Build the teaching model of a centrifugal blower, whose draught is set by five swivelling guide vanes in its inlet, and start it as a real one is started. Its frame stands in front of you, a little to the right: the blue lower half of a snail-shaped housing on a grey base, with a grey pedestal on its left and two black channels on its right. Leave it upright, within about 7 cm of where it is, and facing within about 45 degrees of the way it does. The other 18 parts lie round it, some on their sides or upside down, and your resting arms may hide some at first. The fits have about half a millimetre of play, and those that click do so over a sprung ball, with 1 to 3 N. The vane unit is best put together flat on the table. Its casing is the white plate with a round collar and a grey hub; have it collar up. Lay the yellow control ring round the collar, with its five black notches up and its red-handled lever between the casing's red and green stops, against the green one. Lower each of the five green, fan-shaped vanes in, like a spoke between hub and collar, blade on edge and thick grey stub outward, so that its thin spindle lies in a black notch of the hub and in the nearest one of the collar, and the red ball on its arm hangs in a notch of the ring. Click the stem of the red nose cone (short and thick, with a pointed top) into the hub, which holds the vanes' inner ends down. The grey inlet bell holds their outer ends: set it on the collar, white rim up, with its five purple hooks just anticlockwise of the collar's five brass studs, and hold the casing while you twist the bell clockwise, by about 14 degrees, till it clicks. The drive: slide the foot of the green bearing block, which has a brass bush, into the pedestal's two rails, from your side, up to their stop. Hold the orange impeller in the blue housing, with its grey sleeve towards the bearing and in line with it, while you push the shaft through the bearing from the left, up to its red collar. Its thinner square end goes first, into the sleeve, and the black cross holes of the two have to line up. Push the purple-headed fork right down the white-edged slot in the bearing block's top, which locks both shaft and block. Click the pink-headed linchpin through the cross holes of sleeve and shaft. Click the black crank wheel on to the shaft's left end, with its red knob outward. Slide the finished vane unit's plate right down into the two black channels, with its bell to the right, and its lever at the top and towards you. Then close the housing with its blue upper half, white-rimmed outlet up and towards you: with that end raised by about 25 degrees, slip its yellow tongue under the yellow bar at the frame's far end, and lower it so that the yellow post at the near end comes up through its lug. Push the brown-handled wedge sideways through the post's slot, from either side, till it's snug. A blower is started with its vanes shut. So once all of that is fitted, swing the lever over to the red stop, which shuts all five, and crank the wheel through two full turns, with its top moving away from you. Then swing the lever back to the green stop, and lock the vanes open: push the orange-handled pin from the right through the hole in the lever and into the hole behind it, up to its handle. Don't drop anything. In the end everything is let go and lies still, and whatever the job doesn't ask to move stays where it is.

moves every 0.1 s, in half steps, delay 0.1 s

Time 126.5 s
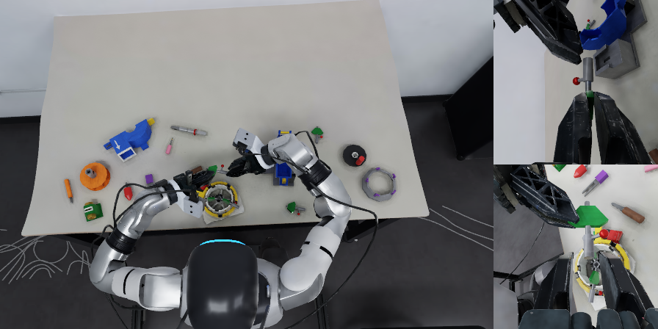C570 R490719326420558486519547586020e551695295 L476722325578535552492588453005e416718264

R573498494509510499500
R587516484513510498500 L502490513490492497496
R588528476516508498500 L503482528480484492496
R593542472516506495500 L507480534466472487496
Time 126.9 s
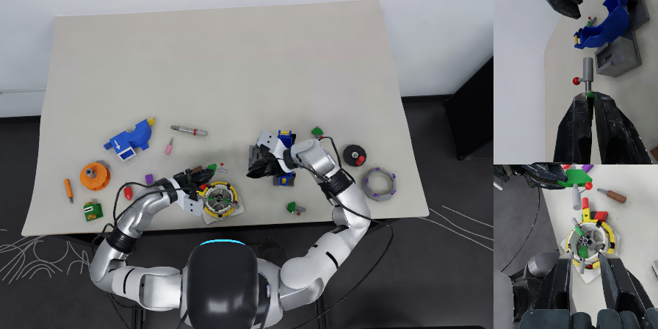C570 R505722324421561495527542587020e559694288 L477720327576535554495586450005e417717267

R596544475520506493500 L508488531456466487495
R593548475519500492500 L507500527448460486495
R597552474518500487500 L506510523442458485495
R593556472514496485500 L505528514439454485495
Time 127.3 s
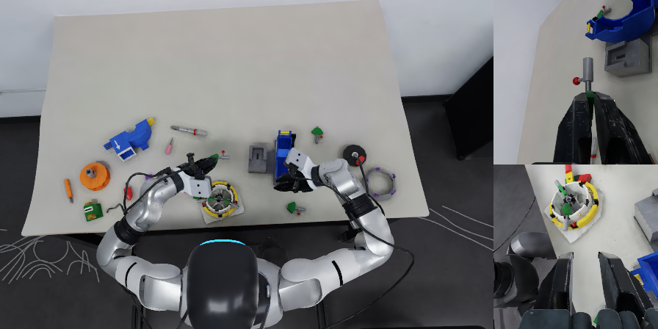C570 R522732318423564502531534589020e568695275 L479717333568544559516570431005e421716277

R598558471513494483500 L506538505438454486495
R598562471509492481500 L505548494441454486495
R599566470506490478500 L503552488442454488496
R577562474503490480500 L502566479443458487496
